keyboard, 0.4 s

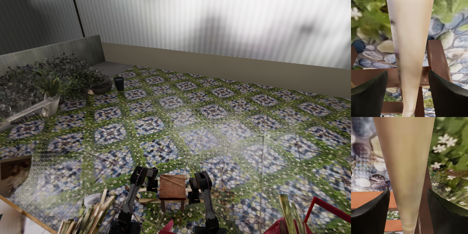R 130 1542 880, -4 100 -2, 1 -2 -100, 53. L -185 1531 990, 1 100 1, -4 -1 100, 58. Camera 1649, 0 57 82, 100 0 0

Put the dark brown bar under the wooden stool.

R> d6 r22 L> a7 r23 w1
